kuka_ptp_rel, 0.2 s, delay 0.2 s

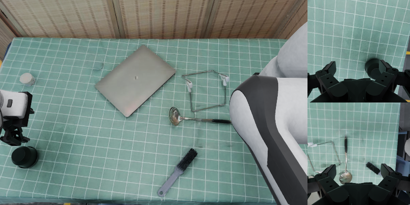R joints -1 -40 0 -153 0 113 46, 335 -256 310, 1 0 -100, -100 2 -1, 85. L joints 24 -24 2 -160 0 136 67, 326 404 188, 1 -1 -100, -100 -7 -1, 85. Camera 129 -18 873, 38 3 -92, 2 -100 -2

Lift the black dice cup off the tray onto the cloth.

L: PTP_REL {A1 6.18, A2 3.97, A3 -0.58, A4 -1.68, A5 0.13, A6 5.52, A7 5.75}
